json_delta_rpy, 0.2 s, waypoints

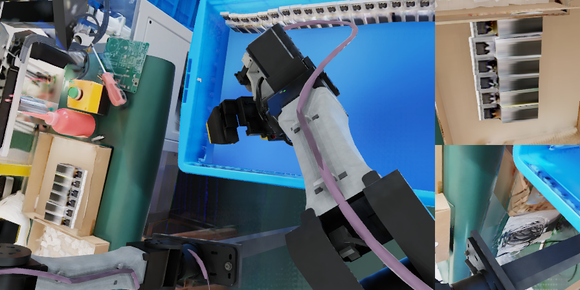R 239 92 276, -24 81 -53, 15 -51 -84, 94. L 54 571 388, 3 18 -98, 21 96 18, 94. Camera 147 -192 882, 11 48 -87, 6 -88 -47

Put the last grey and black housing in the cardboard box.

{"done": true}
